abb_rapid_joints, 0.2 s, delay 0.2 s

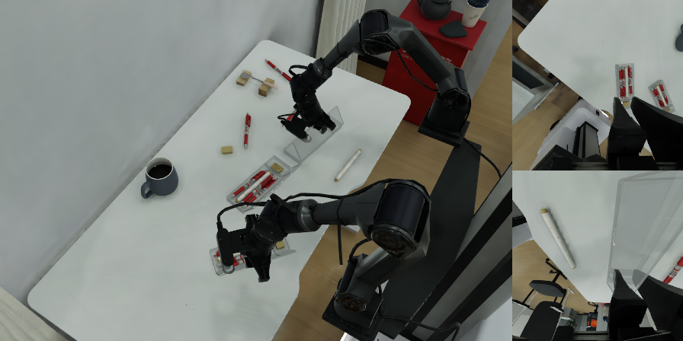R joints 25 137 -76 -15 52 -41, 311 -207 66, -20 -31 -93, 96 -24 -12, 26. L joints 8 76 -30 2 32 -39, 233 338 217, 25 3 -97, 67 -72 15, 24. Camera -26 742 1232, 30 -50 -82, -86 -51 0
T_ROB_R: MoveAbsJ [24.5,137.4,-75.8,-15.0,51.8,-40.8], vmax, fine, tool0;
T_ROB_R: g_MoveTo 25.9;
T_ROB_L: MoveAbsJ [8.3,75.8,-30.4,2.1,32.5,-39.3], vmax, fine, tool0;
T_ROB_L: g_MoveTo 23.8;

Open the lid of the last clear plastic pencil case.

T_ROB_R: MoveAbsJ [24.4,138.1,-76.4,-14.8,51.3,-40.8], vmax, fine, tool0;
T_ROB_R: g_MoveTo 24.8;
T_ROB_L: g_MoveTo 24.4;
